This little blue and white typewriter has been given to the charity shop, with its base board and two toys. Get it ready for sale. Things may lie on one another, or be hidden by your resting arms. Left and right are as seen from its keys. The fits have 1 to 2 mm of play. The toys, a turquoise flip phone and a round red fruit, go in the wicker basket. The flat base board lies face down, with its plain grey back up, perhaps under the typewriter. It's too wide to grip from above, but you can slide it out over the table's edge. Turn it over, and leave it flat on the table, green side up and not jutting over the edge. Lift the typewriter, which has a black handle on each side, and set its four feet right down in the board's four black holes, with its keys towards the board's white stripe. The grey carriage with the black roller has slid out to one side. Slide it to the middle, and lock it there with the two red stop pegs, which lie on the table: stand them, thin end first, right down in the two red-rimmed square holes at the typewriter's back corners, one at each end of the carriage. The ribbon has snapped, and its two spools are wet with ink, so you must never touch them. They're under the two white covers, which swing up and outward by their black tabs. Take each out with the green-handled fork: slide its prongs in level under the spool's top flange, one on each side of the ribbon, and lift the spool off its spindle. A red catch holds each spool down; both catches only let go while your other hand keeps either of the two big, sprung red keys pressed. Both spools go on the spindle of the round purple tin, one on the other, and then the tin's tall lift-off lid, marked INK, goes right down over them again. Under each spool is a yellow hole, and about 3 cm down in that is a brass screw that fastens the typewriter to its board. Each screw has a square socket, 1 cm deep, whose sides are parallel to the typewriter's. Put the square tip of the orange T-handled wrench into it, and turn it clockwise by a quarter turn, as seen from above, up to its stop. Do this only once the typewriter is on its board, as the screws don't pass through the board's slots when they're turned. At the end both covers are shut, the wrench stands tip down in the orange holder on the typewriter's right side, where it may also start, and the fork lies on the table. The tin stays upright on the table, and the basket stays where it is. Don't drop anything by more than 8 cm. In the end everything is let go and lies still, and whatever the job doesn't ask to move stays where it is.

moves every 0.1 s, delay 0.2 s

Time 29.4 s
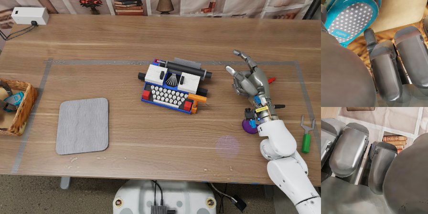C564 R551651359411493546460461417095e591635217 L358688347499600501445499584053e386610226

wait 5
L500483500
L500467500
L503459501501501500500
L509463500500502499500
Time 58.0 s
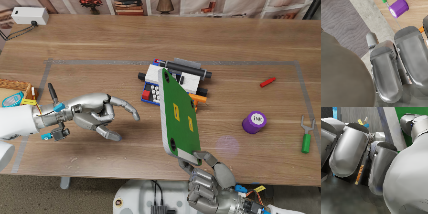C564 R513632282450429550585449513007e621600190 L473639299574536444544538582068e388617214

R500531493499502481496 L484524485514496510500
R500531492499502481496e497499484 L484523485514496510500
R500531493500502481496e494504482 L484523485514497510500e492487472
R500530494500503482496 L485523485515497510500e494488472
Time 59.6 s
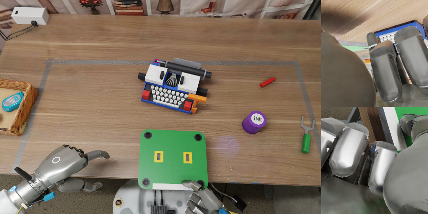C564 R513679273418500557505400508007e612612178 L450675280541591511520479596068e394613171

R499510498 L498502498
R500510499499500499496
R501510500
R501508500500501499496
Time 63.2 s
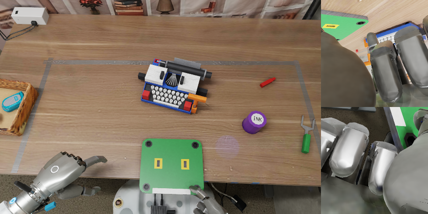C564 R523694268418505557500400509031e613609177 L449677279539590516518475595068e396614167

R524496496
R522492500
R527487503
R524487505e508477498
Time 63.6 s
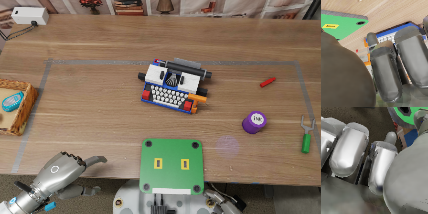C564 R534692266418505557501400510031e620598179 L449677279539590516518475595068e396614167

R522480508e504476490
R527471512
R528461519
R525458518e499475477
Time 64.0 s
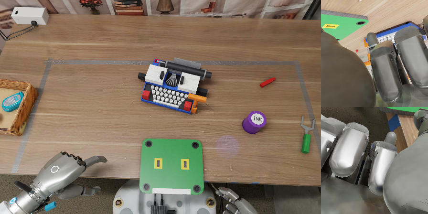C564 R544684269418505558501401510031e623588178 L449677279539590516518475595068e396614167

R515473512e497488481
R507489506
hold
R499500498
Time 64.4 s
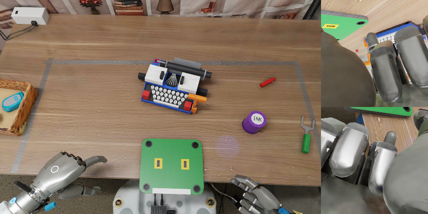C564 R551674274418505557500400509031e623581173 L449677279539590516518475595068e396614167

hold
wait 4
R499492507504498496467 L514502498
R499485514508495493467 L529504496
R499483516509494493494 L536503494
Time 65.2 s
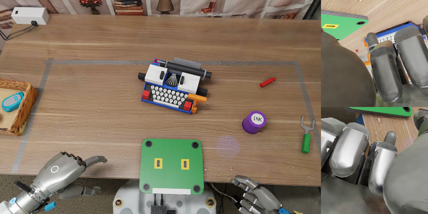C564 R551673274418506556497400507007e623581174 L450678280538591517518475595068e397615167

R500489519508494492500 L537502495
R499493522509494492500 L538503496
R500494523509495492500e501511510 L536501496
R501498524508495492500e500514511 L536501496
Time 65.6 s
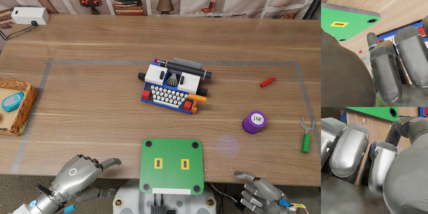C564 R550668282413509549486401493000e624581177 L463680277538591517518475595068e402618164

R500500527509494492500 L538502496
R501500527509494492500 L536502496
R501501526508494492500 L536501496
R500501527509494492500e499517514 L538502496
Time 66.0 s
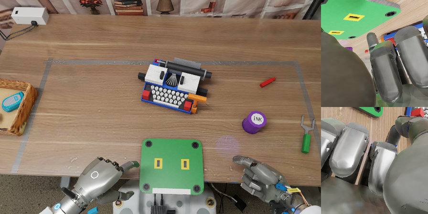C564 R550667291411513543476405480000e625585183 L477681276539591517518475595068e408621163

R500500526508495492500e497521508 L536501496
R500500527508495493500 L536501496
R500499530510494492500 L538502497
R501501526508495492500e497517512 L536501496499501499500
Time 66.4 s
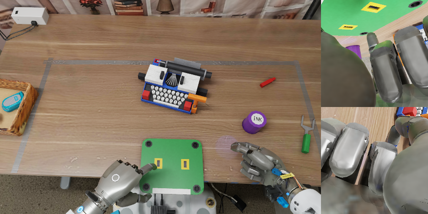C564 R550667301409519537468411467000e624590189 L489683275538591517518475595068e415625162

R501501525508495492500e494523506 L536501496
R500499529509494493500 L538502497
R500498528509495493500 L536501496
R501500531510494491500e492524511 L521500497
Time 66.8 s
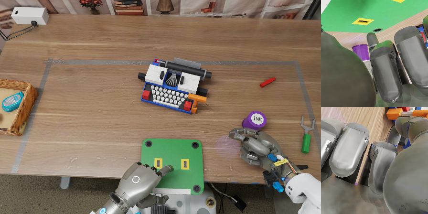C564 R550667311409526532461421453000e623597195 L503685273538591516519475595068e421628162

R500501535511492489500e489530513 L508499499
R501499526507496494500
R500497527508496494500
R499501532510493490500
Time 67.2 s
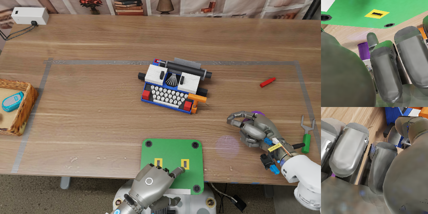C564 R550667323410533528457433439000e621604201 L508685273539591516519476595068e424629163

R501500525507496494500
R501498526508495494500
R499501531511492490500
R501499525507496494500
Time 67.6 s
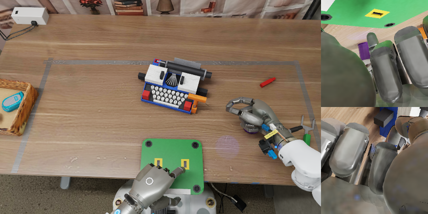C564 R549668332412541524456447428000e618609207 L508685273539591516519476595068e424629163

R500498526507496494500
R499500532511493490500
R500499525507496494500
R501499526507495494500
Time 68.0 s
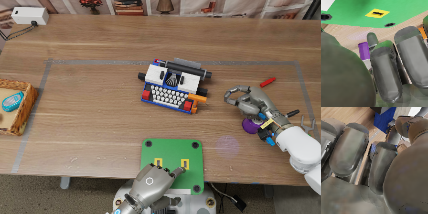C564 R549668343416549522457463418000e615613214 L509685273539591516519476595068e424629163

R500501530510492490500
R502499525507496493500
R501502522507496494500
R499507520509494493500
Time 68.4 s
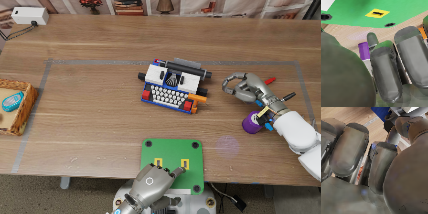C564 R549668353419555522460476411000e610617222 L509685273539591516519476595068e424629163

R501508520508495493500
R502509516506497494500
R501508511504497496500
R501509507503497497500
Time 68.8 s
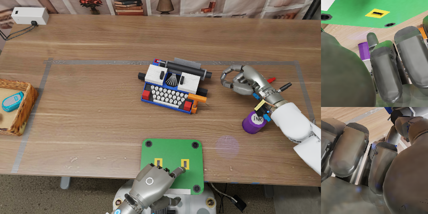C564 R549671360423560522465490407000e606620229 L509685273539591516519476595068e424629163

R501507506503498497500
R501506506503499497500
R500506506503498497500
R501506505503498497500
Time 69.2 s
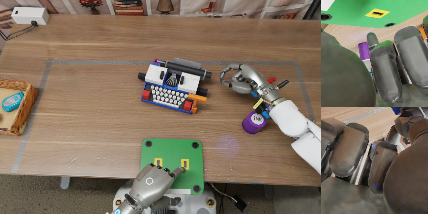C564 R549674362425563522468496405000e602621233 L509685273539591516519476595068e424629163

R501505505502499498500
R501503503
hold
hold
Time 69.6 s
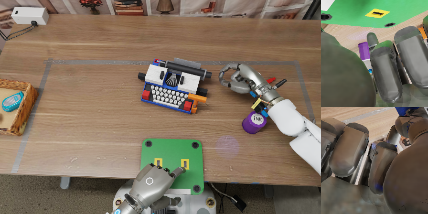C564 R549676363427564522470499405000e600621236 L509685273539591516519476595068e424629163

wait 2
L500511500
L500523500501500500500
L500519499
L500508498
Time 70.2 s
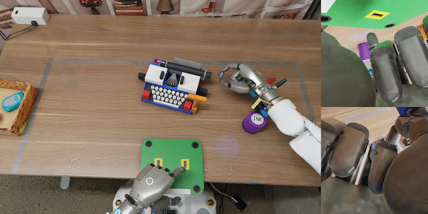C564 R549676363427564523470499405000e600621236 L509689273539590517519474595068e425630164

L499500509
L498500518
L497500524
L496500524
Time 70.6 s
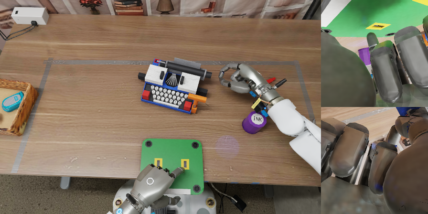C564 R549676364427564523470499405000e600621236 L509691276539591516519475595068e425632167

L495501525
L494502525
L494502525
L494502524
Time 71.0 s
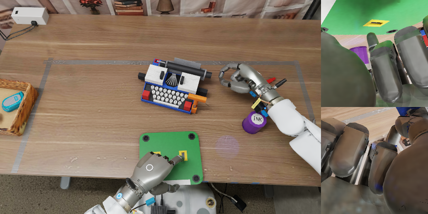C564 R549676364427564523470499405000e600621236 L508690285540590516519475595068e425635174

L494502524
L494503524
L495503516
L498486506
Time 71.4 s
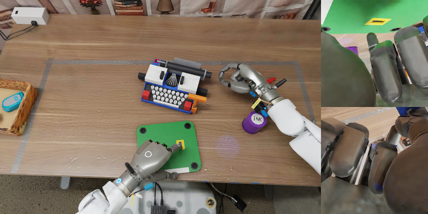C564 R549676364427564523470499405000e600621236 L507690294540590516519474595068e425638180

L502468501
L503472501
L501489501
L498502499
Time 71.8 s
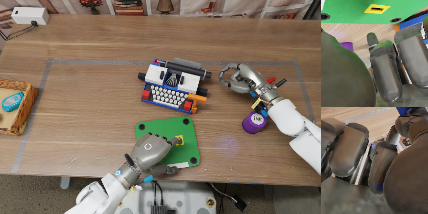C564 R549676364427564523470499405000e600621236 L508681296539590517519474595068e426638182

L499502500
L499501500
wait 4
L497487505499501501474
L494473511498501502474
L493464517500501502492
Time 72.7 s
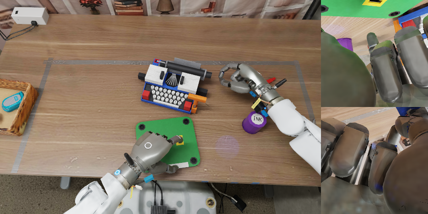C564 R549676364427564523470499405000e600621236 L507681295539591514520477595054e426639183

L490467520500501503500
L488470524499501503500
L489476522
L487483526501500503500
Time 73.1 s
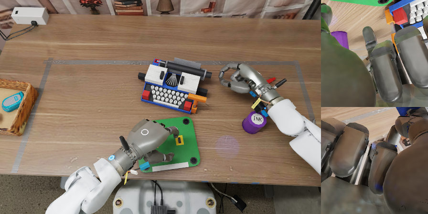C564 R549676364427564523470499405000e600621236 L503669302536593511522481596043e424640189

L484491529499501504500
L484492530
L484495531499501503500
L483499532498501503500
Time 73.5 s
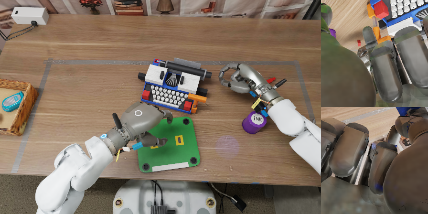C564 R549676364427564523470499405000e600621236 L498664312533594510523482596043e423641201

L482498535499500503500
R496500502 L481498534499501503500
R492500503501500499500 L482498534499501503500
R490500503 L481499534499500503500
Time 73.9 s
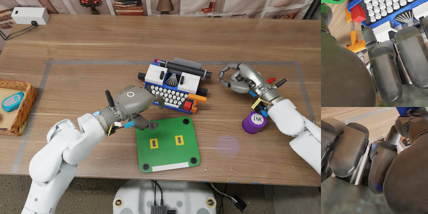C564 R549676364427564523470500405000e600621236 L492664324530595506525486596043e420639214

R489500502 L482499533499501503500
R489499503 L482499534498501503500
R489499503 L483498533498501503500
R489499503 L483499533499501503500
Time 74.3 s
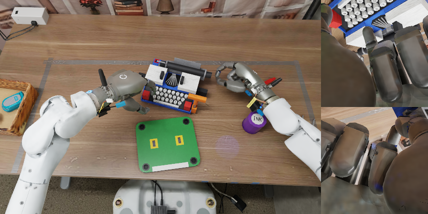C564 R545676365427565523470501405000e599622237 L485664337526596503526490596043e418636227

R489499503 L482500533499501503500
R490499503 L483501532498501503500
R488499503 L484506530498501503500
R488500503 L486512528498501503500
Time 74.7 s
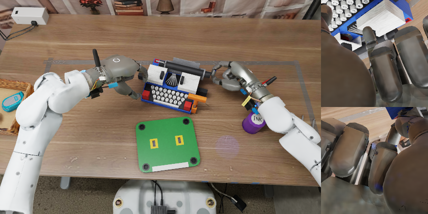C564 R541676366427565523470501405000e597623238 L478665350523597500527493596043e417630240

R489500502 L488513523498501503500
R492500502 L492514516499501503500
R494500502 L495514510
R494500501 L496514506499501501500
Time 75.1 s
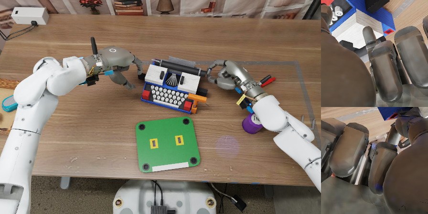C564 R538676367427565523470501405000e596623239 L473670359519598498529496596043e417624250

R495500501 L497511505
R496500500 L498507505499500501500
R496500500 L499506504
R497500501 L500506503
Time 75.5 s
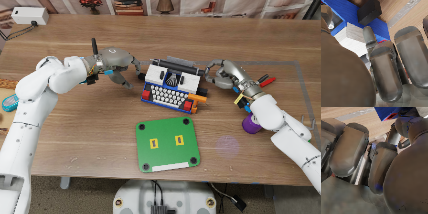C564 R536676368427565523470501405000e595623240 L472674361518598497529498596043e418622253

R497500501 L499506503499501501500
R497500500 L500506503
R498501500 L500504504
L500502501
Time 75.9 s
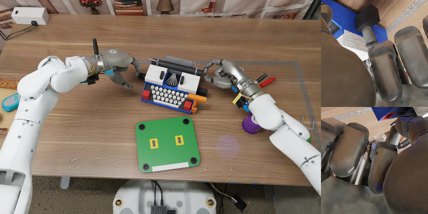C564 R535675368427565523470501405000e594624240 L471677362517598495529499596043e419620255

hold
hold
hold
R499500500
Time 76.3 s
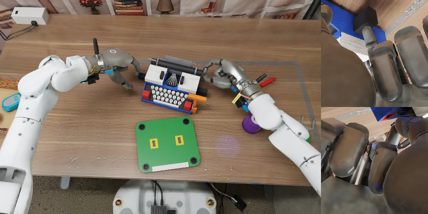C564 R535676368427565523470501405000e596623239 L471678363517598495530500596043e419620256

R498500500
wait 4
R508500493499499498500
R517501485499499496500
R518503475498500492540
R513504468496501490540
R504502465496500489527
R501502469497499490508
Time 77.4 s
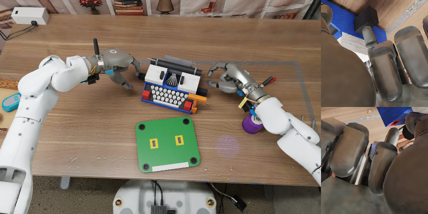C564 R541677360435573521470500405034e603620233 L471678363517598495530499596043e419620256

R499501474497499492500
R500501485498499495500
R500500488499499496500
R502501488499500496500
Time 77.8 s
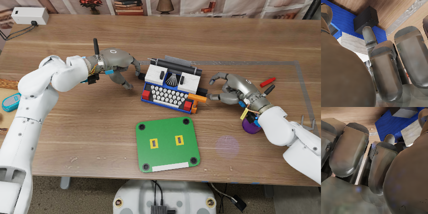C564 R541677350443581517471500404041e610616227 L471678363517598495530499596043e419620256

R502501487499500496500
R501501489499500496500
R501500492499500497500
R501500493499500497500
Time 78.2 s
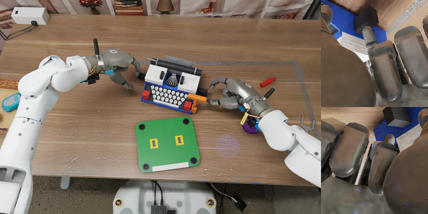C564 R541678346448584516471500404041e612614225 L471678363517598495530499596043e419620256

R502500492499500497500
R502500492499500497500
R502501494
R501501497
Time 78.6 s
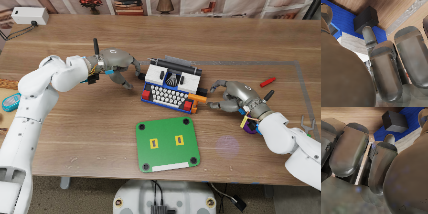C564 R541678343452586515471500404041e613613223 L471678363517598495530499596043e419620256

hold
hold
hold
hold
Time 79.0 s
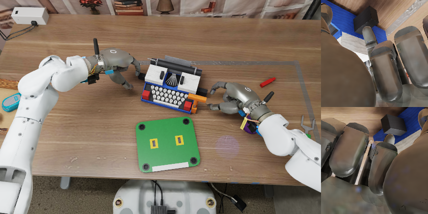C564 R542678342452587515471500404041e613613224 L471678363517598495530499596043e420618258

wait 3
R496502513 L507502511
R491504525 L514504521
R488504529 L516506521
R489505526500501500500 L513507517
R494504516 L506506509
R497508508 L505508506
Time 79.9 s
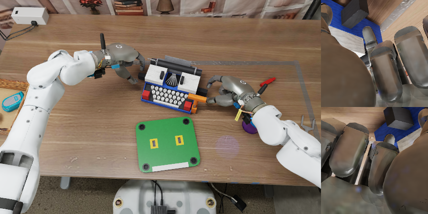C564 R538680352453587515471500404041e608617229 L476680370517598496530499596043e425613265

R498513506 L505512506
R497510503 L504509503
R498509501 L502508501
R499509501 L501509500
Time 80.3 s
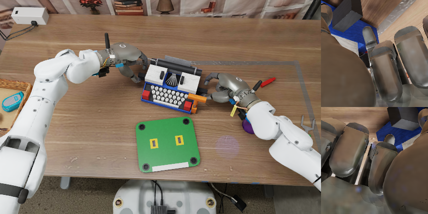C564 R537684354453587515470500405041e605619232 L477683373517598496530499596043e429607270

R499510500 L501510499e506494505
R499508499 L501508499
R496504501500500500477 L499508499500500503476e504500501
R493502503500500500477 L504506498500500502476e502506497
